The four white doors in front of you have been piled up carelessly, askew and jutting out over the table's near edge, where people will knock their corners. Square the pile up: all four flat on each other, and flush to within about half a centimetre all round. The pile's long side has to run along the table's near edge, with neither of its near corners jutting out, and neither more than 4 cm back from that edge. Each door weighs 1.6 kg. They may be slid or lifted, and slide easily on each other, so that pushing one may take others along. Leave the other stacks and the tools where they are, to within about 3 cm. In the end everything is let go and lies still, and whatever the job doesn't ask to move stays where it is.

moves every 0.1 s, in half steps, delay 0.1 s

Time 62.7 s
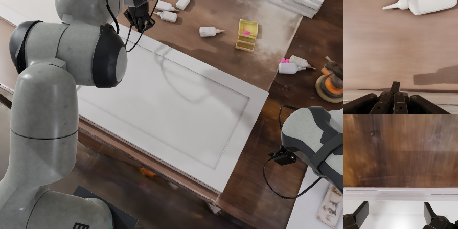C568 R580704310474595515451500413088e571570207 L472735433495600493588500452001e455617329

L504506495
hold
hold
L500496500
L500494500
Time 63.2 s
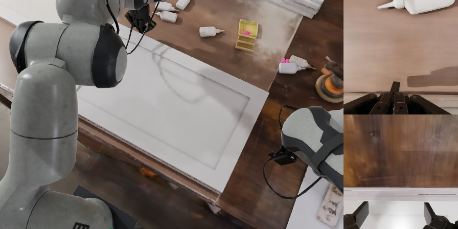C568 R580704310474595515451500413088e571571207 L473736433496600493587500451001e455617329

L500494500
L500494500
L500496500
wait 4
L497504490495500503500
L495508482489500506500
L489510476488500507500
L488508477492500507500
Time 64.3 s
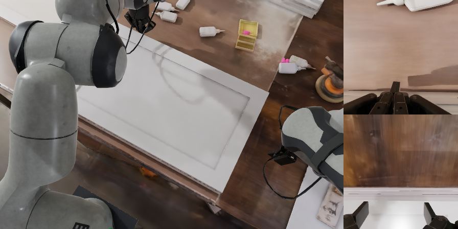C568 R580704310474595515451500413088e571571207 L472736430495599490587499451001e454617329

L485506481497500506500
L479506477497500506500
L475506470497500506500
L470506462497500506500
L464506454495500507500
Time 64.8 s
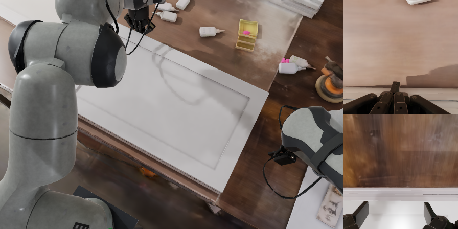C568 R580704310474595515451500413088e571571207 L472736430495599490587499451001e454616328

L457506446492500507500
L453506439490500507500
L449508432489500508500
L453508434489500508500
L457510441489500508500
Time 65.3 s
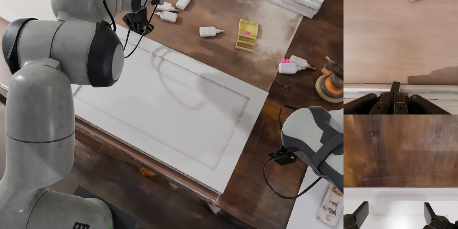C568 R580704310474595515451500413088e571571207 L471736428496600492587500451001e454613327

L479504473489500508500
L498500501489500508500
L512496518489500508500
L512478523491484505500
L513464527495468503500
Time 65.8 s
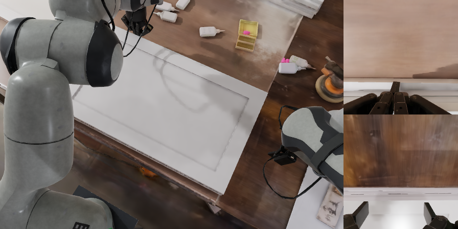C568 R580704310474595515451500413088e571571207 L470734427495599489587499451001e453612326

L512444535500452500500
L516426537501442497500
L507418530500438496500
L498416522498438496500
L476428506498438496540
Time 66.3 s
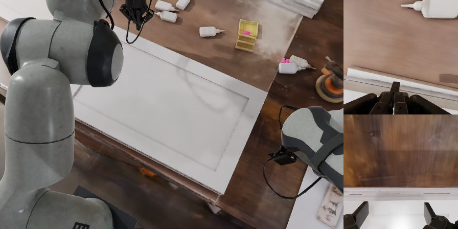C568 R580704310474595515451500413088e571571207 L471722431499599487597498476001e453612326

L457442492497436495540
L438462477495440496540
L424476461494442494540
L432486455493452495540
L433488452495452496540
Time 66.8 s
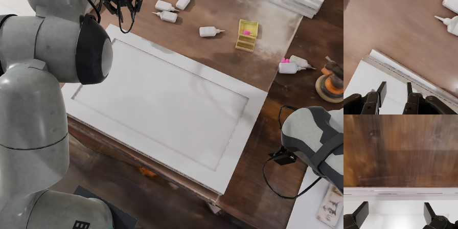C568 R580704310474595515451500413088e571571207 L459712429506599486599496512049e448605323

L434488454495452496540
L442490461498456496528
L437488459498454496516
L432488459497452495500
L440488464497456495500
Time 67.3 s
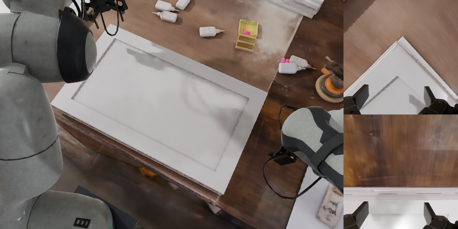C568 R580704310474595515451500413088e571571207 L446710422510598485594495533088e444599319

L434486463495454496500
L433486464496452497500
L442488468496456497500
L439486467495456496500
L435486467495454496500
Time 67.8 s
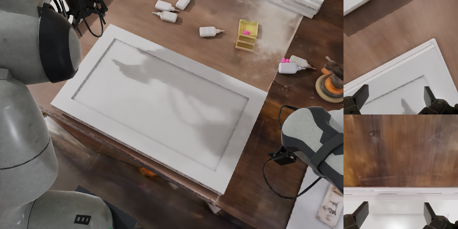C568 R580704310474595515451500413088e571571207 L432709415516598484584496555088e439594315

L441486471495456496500
L435484467494454497500
L439484467494456497500
L444484469491458496500
L465486478494468497500
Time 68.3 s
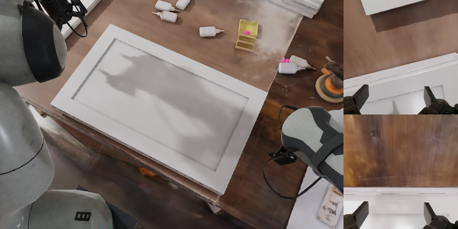C568 R580704310474595515451500413088e571571207 L417707408520597485568497573088e434591312

L473486483494472497500
L480488488496474497500
L481488490496474497500
L482488492496476497500
L485488492496478497500
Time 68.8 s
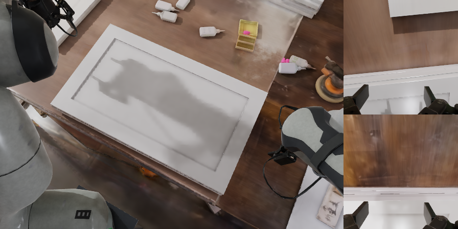C568 R580704310474595515451500413088e571571207 L410706404523596485558499581088e432590311

L487488493496480497500
L491490496496482497500
L491490496498482496500
L492490498498482496500
L495490498498484496500
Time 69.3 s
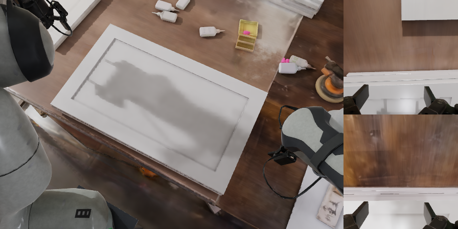C568 R580704310474595515451500413088e571571207 L406705402524596485552500585088e431590310

L500490500498488496500
L505490504499490498500
L507490505499492498500
L508490507499492498500
L508492507499492498500
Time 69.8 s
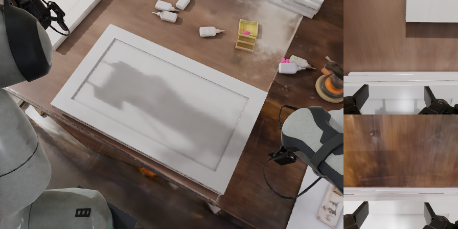C568 R580704310474595515451500413088e571571207 L405705401526595485550500586088e430590310

L507492508500492500500
L504494507
L503496505
hold
hold
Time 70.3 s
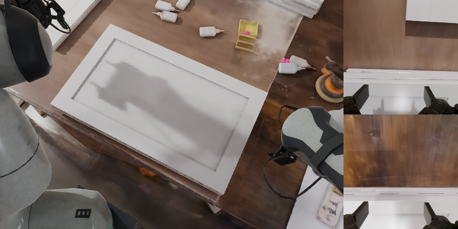C568 R580704310474595515451500413088e571571207 L406704402526595486547500588088e431589310

hold
hold
hold
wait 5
L524506514504514500460
L552510529507526501460
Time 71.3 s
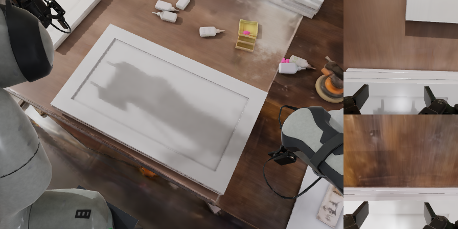C568 R580704310474595515451500413088e571571207 L406704402526595486547500588088e431589310

L558510532510530501460
L569516540511534503460
L569520544511534503460
L570522546512536505460
L548522538507530505461
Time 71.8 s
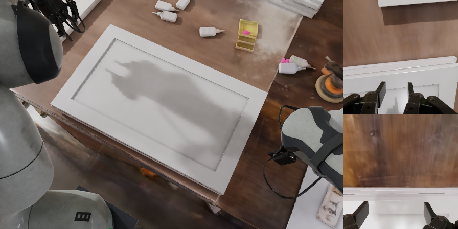C568 R580704310474595515451500413088e571571207 L420704407525596487559496581032e435589311

L547526541508532507476
L549526544508534507491
L559528550509538509500
L546526543508532507500
L553526547508532507500
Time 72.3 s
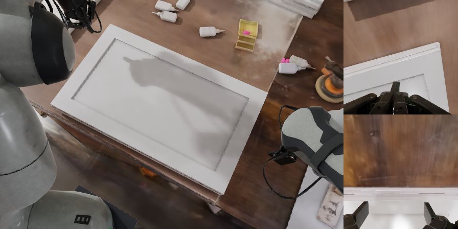C568 R580704310474595515451500413088e571571207 L433706413523596487571493570000e439592313

L553526548508534507500
L561526554509538509500
L546524548508532507500
L552526549508532507500
L554526550508534507500
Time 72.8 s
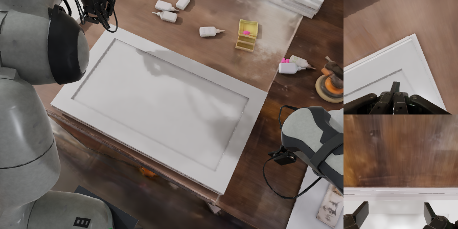C568 R580704310474595515451500413088e571571207 L446707420519597487582491557000e443596317

L562528555509538509500
L549524549508532507500
L554526550508532507500
L555526552508534507500
L562526555508538507500
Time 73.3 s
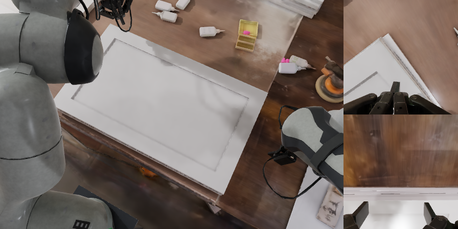C568 R580704310474595515451500413088e571571207 L459710426516598488590491543000e447601320

L548524547506532506500
L550536546506536506500
L547548545506542506500
L538546541506538506500
L527566533506542506500
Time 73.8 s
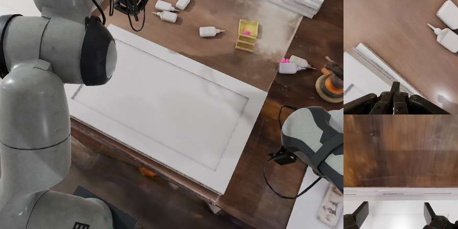C568 R580704310474595515451500413088e571571207 L472714433511599490597491523000e452609325

L513582527507546508500
L501572522506538506500
L493574517507542505500
L490568515507544505500
L489554513507538505500
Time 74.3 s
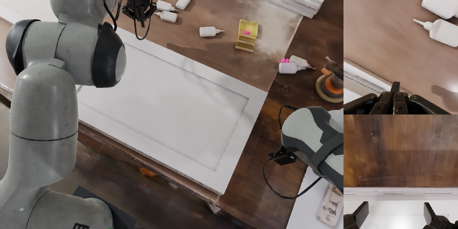C568 R580704310474595515451500413088e571571207 L475725435507599489600493503000e454616328

L489548506507542505500
L488542502507546505500
L488534499506540506500
L488532495506542506500
L490530494506544506500
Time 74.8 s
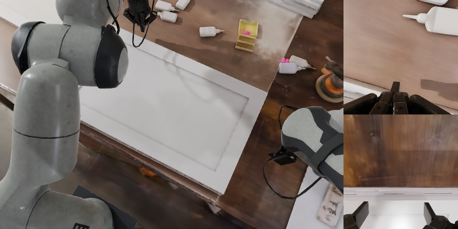C568 R580704310474595515451500413088e571571207 L474731435502600490598496481000e455619329

L490526494505538504500
L491524491505538504500
L489522492503540505500
L491522491503540505500
L491520491503532505500
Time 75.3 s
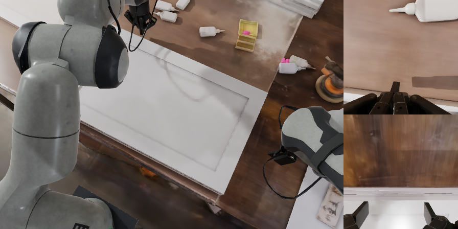C568 R580704310474595515451500413088e571571207 L474735434498600492592498461000e455619329

L491518491504522503500
L492514493504514503500
L493510495503510501500
L493506495503510501500
L494502497503510501500
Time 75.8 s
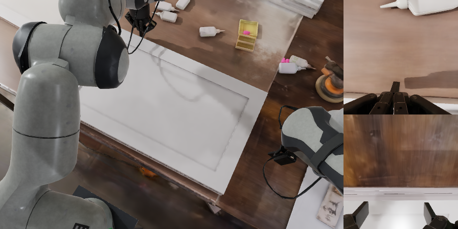C568 R580704310474595515451500413088e571571207 L473737433497600492589499455000e455619329

L494502497503510501500
L494502497501510502500
L494502494501508502500
L497498495
L497496495
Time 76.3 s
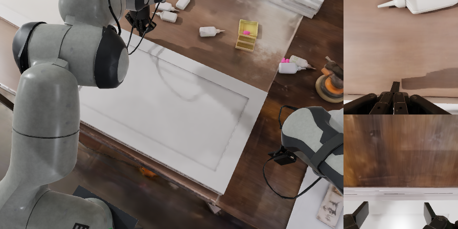C568 R580704310474595515451500413088e571571207 L473738433496600493587501451000e455619329

L498494496
L496494497
hold
hold
hold
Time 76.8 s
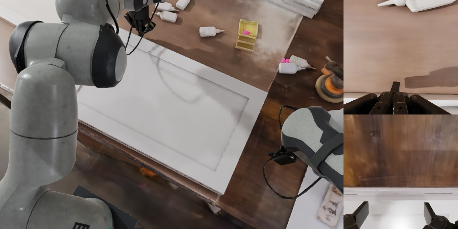C568 R580704310474595515451500413088e571571207 L472737432496600493587501451000e454617329

L503504501
L501504502
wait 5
L500508500
L499512498
L495514491
L491512487
L489510479498498501500
L485504472
L482496467
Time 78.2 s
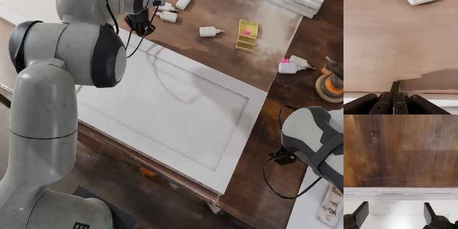C568 R580704310474595515451500413088e571570207 L472740430496600493587500451000e454617329

L480492463
L477492453
L471492443
L468492433492498502500
L464492424488498504500
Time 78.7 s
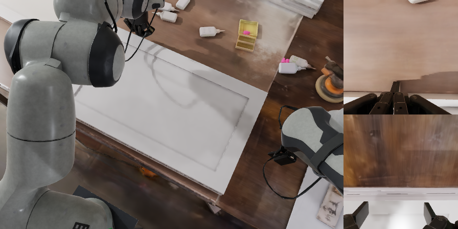C568 R580704310474595515451500413088e571570207 L472740430497600497587501451000e454614327

L458492414487498505500
L456494406484498504500
L458496409482500505500
L463498415482500505500
L479492448482500505500
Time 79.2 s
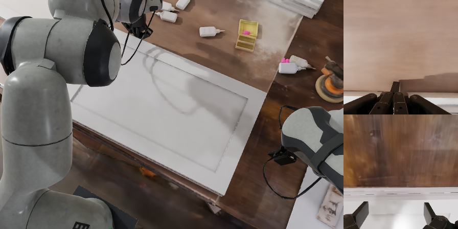C568 R580704310474595515451500413088e571570207 L470739428497600499587502451000e453610326

L495484482484500504500
L506478511484500504500
L508480514485500506500
L504452516490500503500
L506426519
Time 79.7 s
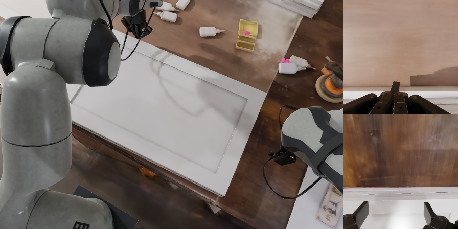C568 R580704310474595515451500413088e571570207 L470735426496600493587500451000e453609325

L501402511499500498500
L497380499
L479388470500500496500
L464402447
L448440421499498494500
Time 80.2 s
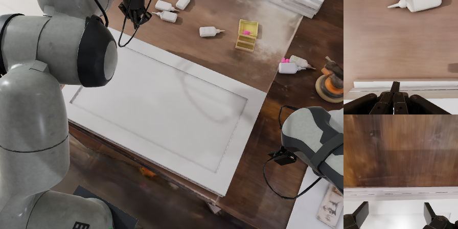C568 R580704310474595515451500413088e571570207 L469719429496600494587501451000e452604322

L440470403499498494500
L440488398501498493500
L460494417501500493500
L462492418501500493500
L462490421502498492500
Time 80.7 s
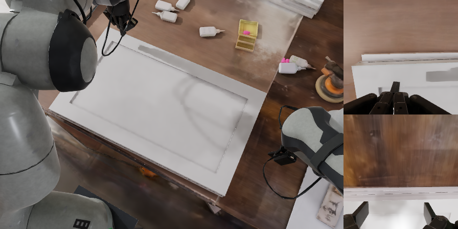C568 R580704310474595515451500413088e571570207 L458714416497600494587500451000e447592312

L457488416502498492500
L465488430502498492500
L460486426502498492500
L457484425502498492500
L452486419504496491500
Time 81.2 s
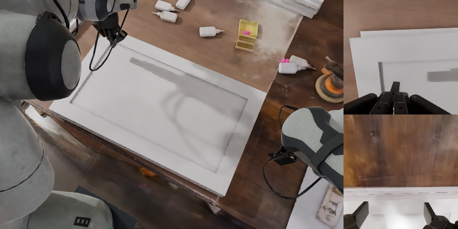C568 R580704310474595515451500413088e571570207 L450715404498600494587499450000e444584305

L462484434502496492500
L458484432504496491500
L457484428504496491500
L453484421504498491500
L460484435503498494500
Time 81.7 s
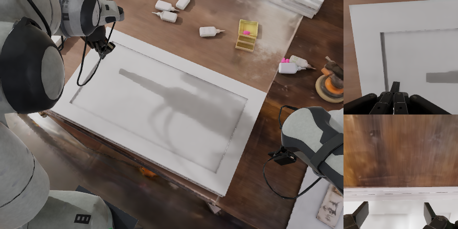C568 R580704310474595515451500413088e571570207 L440715390500600494587497451000e440578296

L459482433505496493500
L459482433505496493500
L453484425505496493500
L462484439505496493500
L460482438505496493500
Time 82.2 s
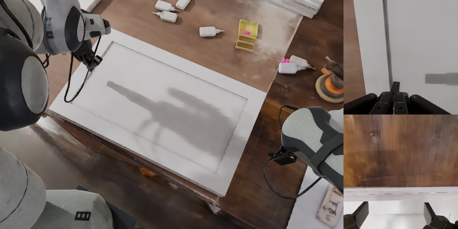C568 R580704310474595515451500413088e571570207 L432715379501600494587497451000e438575288

L458482434507496492500
L452482428507496492500
L461482441507496492500
L460482438505496493500
L459482436507496492500
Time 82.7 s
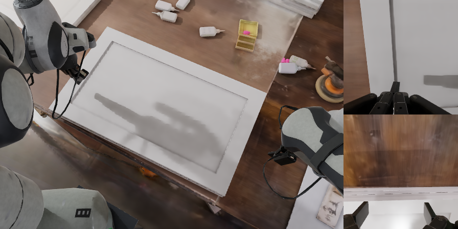C568 R580704310474595515451500413088e571570207 L423715367502600495587495451000e436571280

L453482430507496492500
L463482445508496493500
L460480442508496493500
L459480440508496493500
L452482433508496493500
